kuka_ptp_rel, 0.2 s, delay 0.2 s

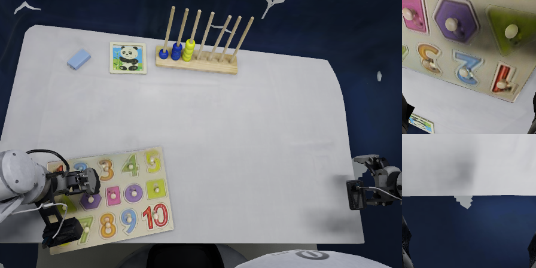R joints -12 9 -13 -119 -84 -39 21, 291 -423 100, 29 4 -96, 95 13 29, 118. L joints 50 -12 -20 -104 160 -19 40, 297 331 56, 7 -32 -95, -19 93 -33, 120. Camera 147 196 850, 34 -22 -92, -7 -98 21

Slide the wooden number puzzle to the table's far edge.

R: GRIP(117.2)
L: PTP_REL {A1 0.35, A2 0.80, A3 0.29, A4 -0.88, A5 0.51, A6 0.35, A7 -0.45}
